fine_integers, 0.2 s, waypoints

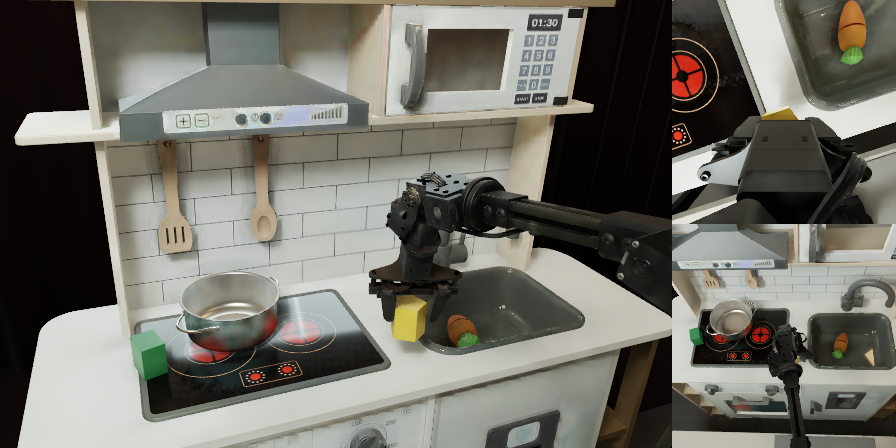R 286 7 72, 24 -10 -97, -39 -92 0, 38. Camera -182 318 407, 84 -39 -39, -41 -91 2
28563,735,7209,30040,-6024,3908,3764

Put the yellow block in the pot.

28515,831,7433,30210,-5654,4062,0
